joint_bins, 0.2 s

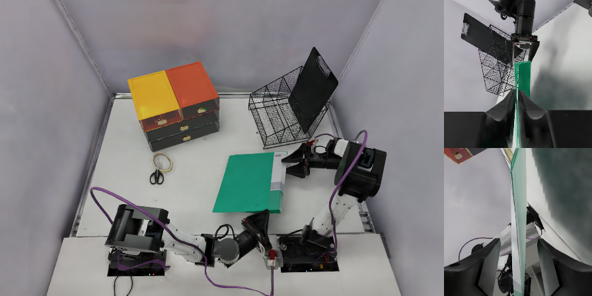R joints -23 110 61 -57 -69 2, 287 -251 114, 26 90 -34, -41 -21 -89, 48. L joints -99 103 42 63 -42 59, 69 -141 192, 54 -84 3, -43 -30 -85, 2. Camera -162 9 970, 53 -1 -85, -2 -100 0

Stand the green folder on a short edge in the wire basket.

131 126 124 141 127 139 136 128 128 128 128 128 128 0
